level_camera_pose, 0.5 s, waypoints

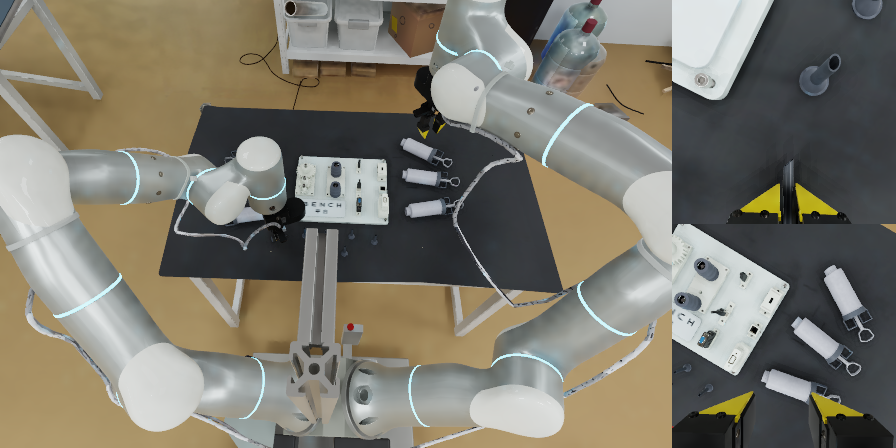R 261 727 694, -1 100 1, 88 0 47, 33. L -146 1010 530, -1 100 -1, 38 -1 -92, 6. Camera 1034, 2 87 49, 100 -3 0
R565682423499600501588500547033 L463752383499600499538499408006

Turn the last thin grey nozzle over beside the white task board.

R565682423499600501588500547034 L464726387518598506532500405000
